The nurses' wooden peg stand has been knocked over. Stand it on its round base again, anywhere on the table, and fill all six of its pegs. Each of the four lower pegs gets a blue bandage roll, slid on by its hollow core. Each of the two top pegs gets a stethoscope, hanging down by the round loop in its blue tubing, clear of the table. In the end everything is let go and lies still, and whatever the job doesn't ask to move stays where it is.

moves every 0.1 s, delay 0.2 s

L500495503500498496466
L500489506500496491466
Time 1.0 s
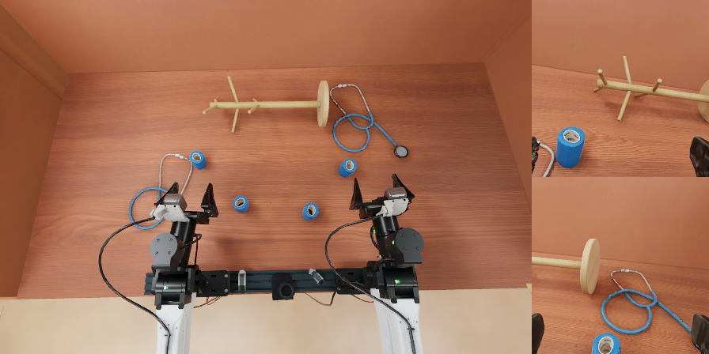C572 R568676308492505600599493508094 L452679305512509599597479490094

L507489514497495484483
L512487520495494479500
L518488524492493477500
L520486527492492476500
R500500500499500500480 L522485529493491475500
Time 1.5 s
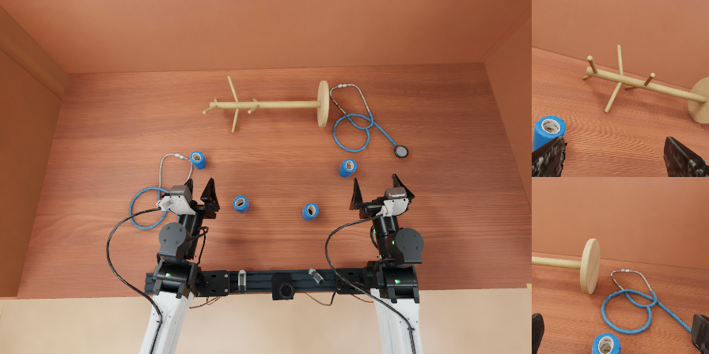C572 R568676308492505600599493508094 L457682309514516598594466492061

R500500501497501500480 L523485530494490475500
R500504502494501501490 L526486530495491476500
R500507503492502502500 L527487530495491477500
R501507503491503502500 L529487530496491477500
R501505504490503502500 L531487530497491477500
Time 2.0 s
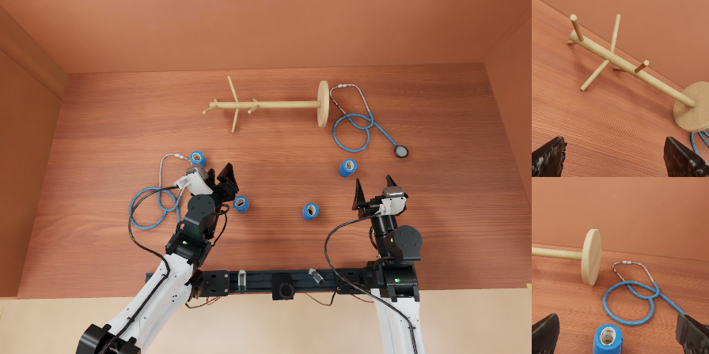C572 R568680308492511599599493509075 L469686319514532594583444506061

R502504505489503502500 L531488530498491477500
R501504505489503502500 L531489531498491478500
R500505505489503501500 L531490531498491478500
R499505505489503501500 L533490531498491478500
R500504506489504501500 L533491530498491479500
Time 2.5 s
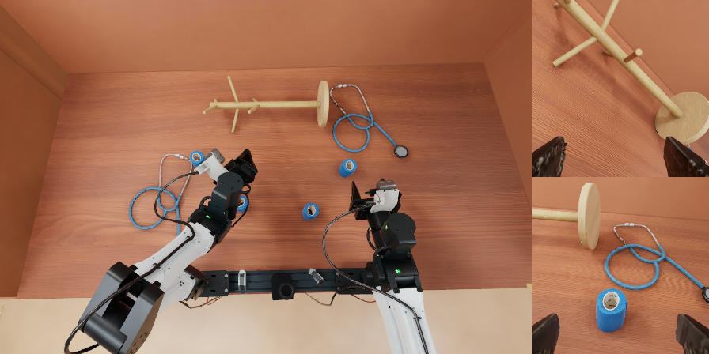C572 R568690309494532595600496508075 L482689330514539591568429520061

R500504507489504501500 L533493530498491479500
R500504507489504501500 L533495530498491480500
R500505508489504501500 L533496530497491480500
R499505508489504502500 L534496530497491480500
R498505509489504502500 L534495530498491479500
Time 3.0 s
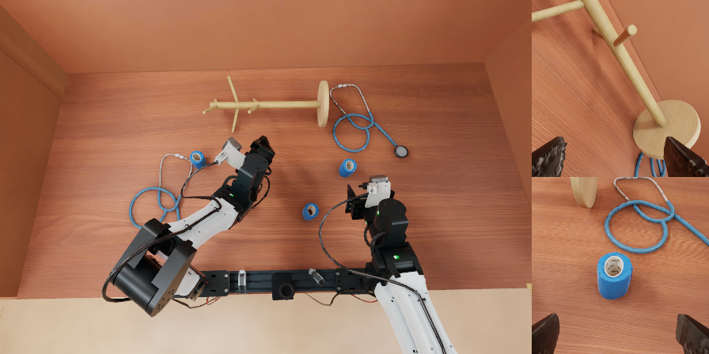C572 R567700309496553585600497507075 L495693340515544589549419532061

R498505510490504501500 L534496529498491479500
R497505511490504501500 L534498529497491480500
R497505513489504501500 L536499529497492479500
R497504514489504501500 L538499529497493478500
R497500520492503501500 L536500529497493479500
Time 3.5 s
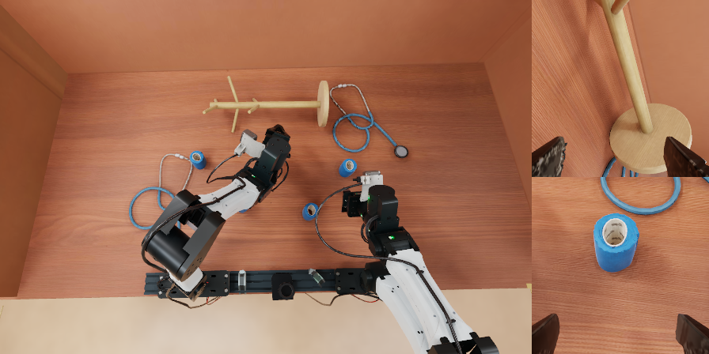C572 R566708309498571571600498504075 L508698350516547587527413542061

R497497523494502502500 L533500528497494479500
R498492521498501502500 L525496521498496484500
R497489522502500502500 L518496520499497488500
R498488523505499502500 L514496522500497490500
R498487524506499502500 L512497523500498492500
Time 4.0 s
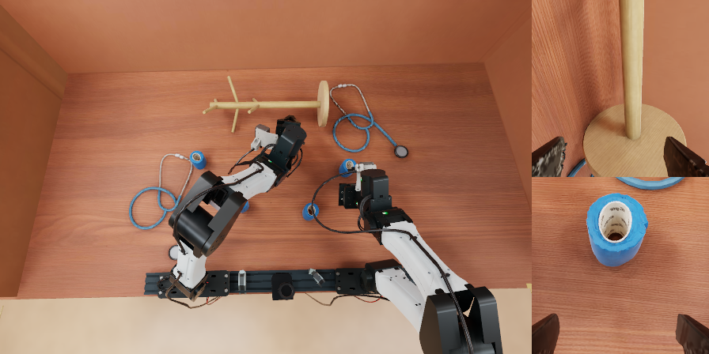C572 R565713313500581559600498502075 L518702360518549585506413548061

R498486523506499502500 L510499521499498493500
R498486519505498501500 L506495517500499495500
R498487517505499501500 L503493517502499496500
R499488516505499500500 L502493516502499497500
R499488516505499500500 L503494517
